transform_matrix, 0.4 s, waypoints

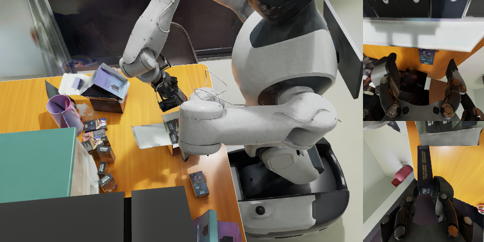R 320 -112 209, -47 -15 -87, 88 3 -48, 26. L 259 121 100, 17 29 -94, -96 -16 -22, 85. Camera 353 634 1155, -4 -54 -84, -99 10 -1
right matrix: -0.099 0.878 -0.468 0.320 0.988 0.029 -0.154 -0.112 -0.122 -0.478 -0.870 0.209; gripper: 0.026
left matrix: 0.218 -0.962 0.167 0.259 -0.944 -0.165 0.286 0.121 -0.247 -0.220 -0.944 0.100; gripper: 0.085

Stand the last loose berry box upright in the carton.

right matrix: -0.305 0.883 -0.357 0.290 0.941 0.221 -0.257 -0.061 -0.148 -0.414 -0.898 0.200; gripper: 0.000
left matrix: 0.227 -0.969 0.094 0.252 -0.957 -0.240 -0.164 0.178 0.181 -0.053 -0.982 0.050; gripper: 0.086
